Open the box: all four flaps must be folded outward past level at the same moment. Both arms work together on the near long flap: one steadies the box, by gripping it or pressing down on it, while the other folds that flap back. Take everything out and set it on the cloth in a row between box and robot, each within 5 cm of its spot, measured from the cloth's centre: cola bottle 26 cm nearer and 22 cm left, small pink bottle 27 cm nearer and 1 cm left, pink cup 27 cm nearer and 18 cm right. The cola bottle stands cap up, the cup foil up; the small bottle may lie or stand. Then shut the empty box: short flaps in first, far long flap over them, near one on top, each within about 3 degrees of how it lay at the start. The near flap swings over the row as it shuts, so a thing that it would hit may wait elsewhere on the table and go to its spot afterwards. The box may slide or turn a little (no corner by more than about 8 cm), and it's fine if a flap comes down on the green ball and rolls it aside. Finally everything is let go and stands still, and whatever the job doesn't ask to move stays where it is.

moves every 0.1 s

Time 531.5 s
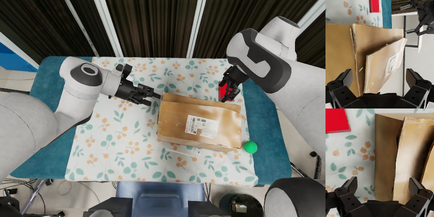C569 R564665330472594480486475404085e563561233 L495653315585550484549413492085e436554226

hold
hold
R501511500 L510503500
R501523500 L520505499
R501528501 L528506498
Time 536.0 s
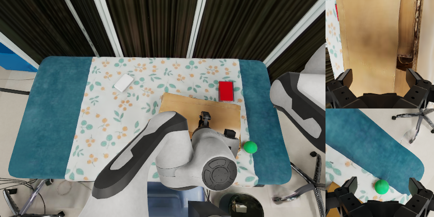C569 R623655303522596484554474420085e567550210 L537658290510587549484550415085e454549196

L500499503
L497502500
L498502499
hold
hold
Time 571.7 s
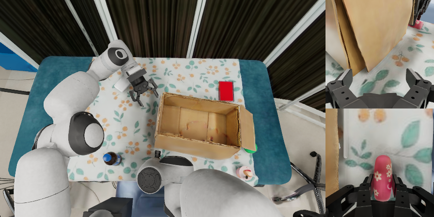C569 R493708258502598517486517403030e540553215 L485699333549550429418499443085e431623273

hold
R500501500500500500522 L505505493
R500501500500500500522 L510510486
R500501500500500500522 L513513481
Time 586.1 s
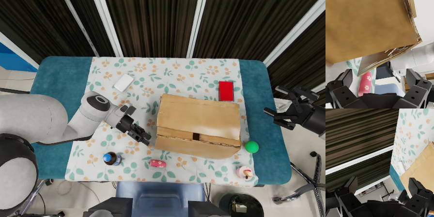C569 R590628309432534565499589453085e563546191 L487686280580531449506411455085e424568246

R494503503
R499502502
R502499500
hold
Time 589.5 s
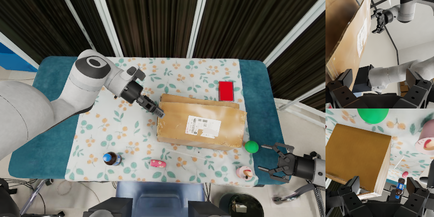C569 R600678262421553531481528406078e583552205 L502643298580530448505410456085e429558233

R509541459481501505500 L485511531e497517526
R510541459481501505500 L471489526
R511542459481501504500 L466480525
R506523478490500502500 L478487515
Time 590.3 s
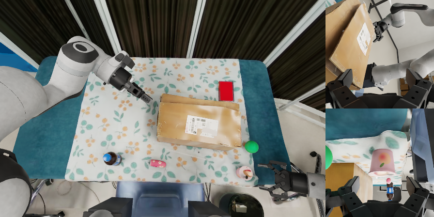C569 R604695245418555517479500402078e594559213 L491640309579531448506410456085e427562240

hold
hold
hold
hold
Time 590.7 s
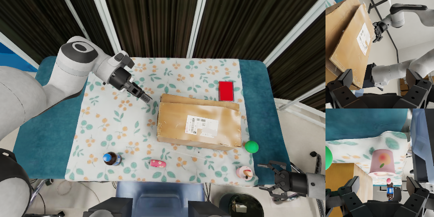C569 R604695245418555518479500402078e594559213 L491640309579530447505410456085e426562240

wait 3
R490506502
R479513505
R474518505
R478517505
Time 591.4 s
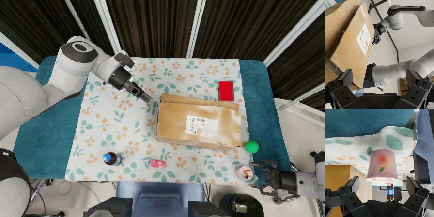C569 R596699247418554517479500402078e594560215 L491640309580530448505410456085e426562240

R484513504
R484512503
R490508502500500500460
R497504501500500500460
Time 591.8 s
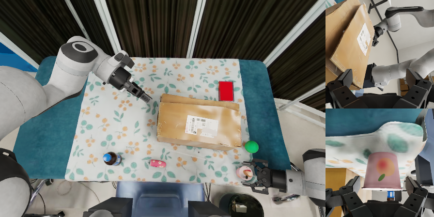C569 R591703248418554518479500402071e594561217 L491640309580530448505410456085e426562240

R502501500500500500460
R501501499499500500460
R500501499499500500460
R500501499499500500460
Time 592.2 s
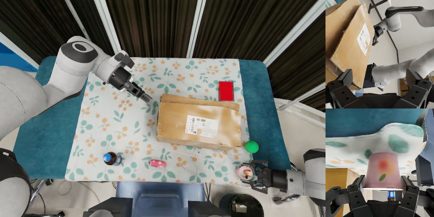C569 R591703249418554518479500402058e593561216 L491640309580530448505410456085e426562240

R500501499500500500460
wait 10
R495489500
R490477500
R471477503
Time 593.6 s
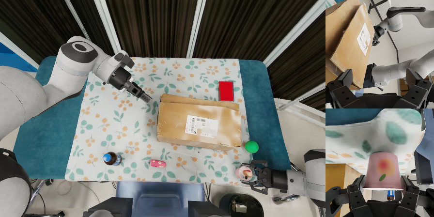C569 R588699248418554518479500402058e590558215 L491640309580530448505410456085e426562240

R456486506
R445499507
R446501508
R450496509
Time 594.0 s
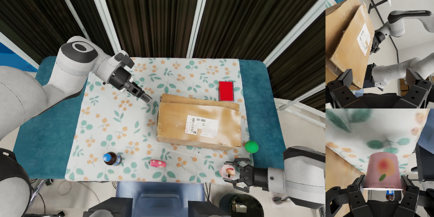C569 R567697250417554517480499402058e581553212 L491640309580530448505410456085e426562240

R449496508
R448499508
R450500509
R465507508
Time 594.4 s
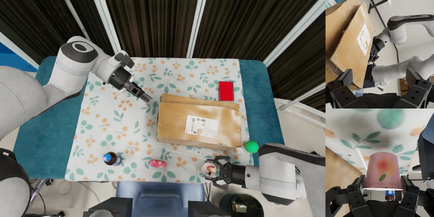C569 R547698253418554517480500402058e573552212 L491640309580530448505410456085e426562240

R478513507
R492515505
R496512504
R500504504
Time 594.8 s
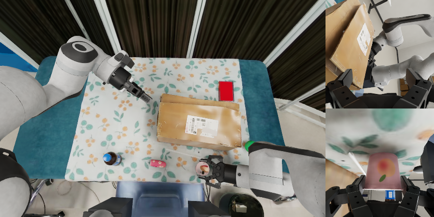C569 R543703253417554517479500402057e574554218 L491640309580530448505410456085e426562240

R501501504
R501500503
R499499502500500500460
R499498502500500500460
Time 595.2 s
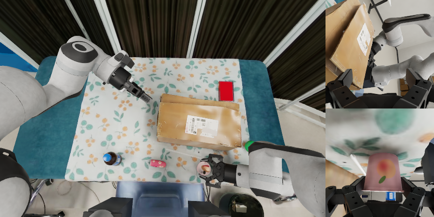C569 R543703254418554517479500402056e574554218 L491640309580530448505410456085e426562240

R499498502500500500460
R500498501
hold
hold
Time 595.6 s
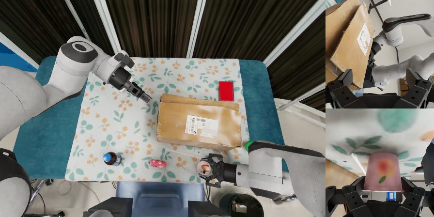C569 R543703254418555517479500402056e574554218 L491640309580530448505410456085e426562240

hold
hold
hold
R500500500500500500524
R500500500500500500524
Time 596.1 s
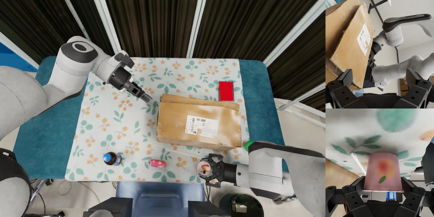C569 R543703254418554517479500402059e574554218 L491640309580530448505410456085e426562240

R500500500500500500524
R500500500500500500519
R500501500500500500510
hold
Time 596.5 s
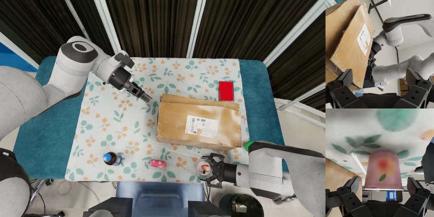C569 R543703254418554518479500402080e574554218 L491640309580530448505410456085e426562240

hold
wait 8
R508492498
R517484496
R527474493
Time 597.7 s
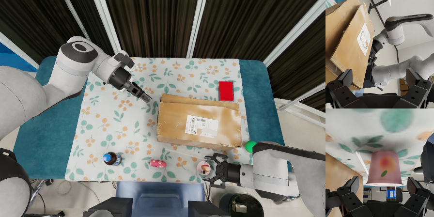C569 R548700254418555518479500402080e573552213 L491640309580530448505410456085e426562240

R529470491
R531466488
R534462487
R521475490
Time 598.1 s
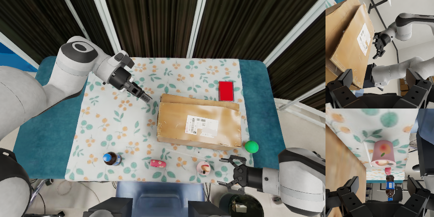C569 R561686250418555519478501402080e569548199 L491640309580530448505410456085e426562240

R506491495
R494504498
R498502500
hold
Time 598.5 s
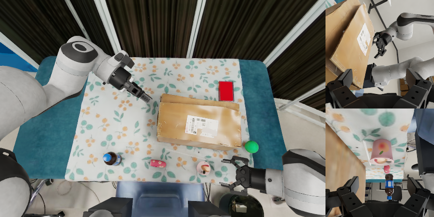C569 R561686249418555518479500402080e569547197 L491640309580530448505410456085e426562240

hold
hold
hold
hold
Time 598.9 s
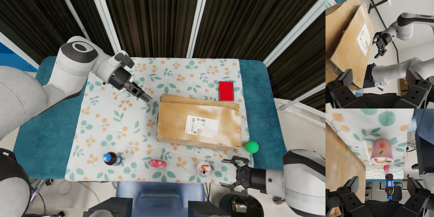C569 R561686249418554518479500402080e569547197 L491640309580530448505410456085e426562240

hold
hold
hold
hold
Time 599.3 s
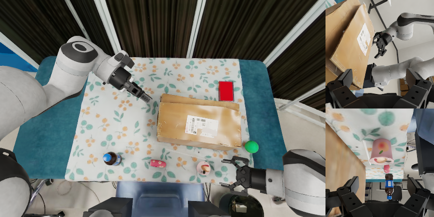C569 R561686249418554518479500402080e569547197 L491640309580530448505410456085e426562240

hold
hold
hold
hold
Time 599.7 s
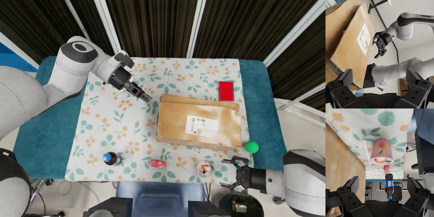C569 R561686249418554518479500402080e569547197 L491640309580530448505410456085e426562240

done
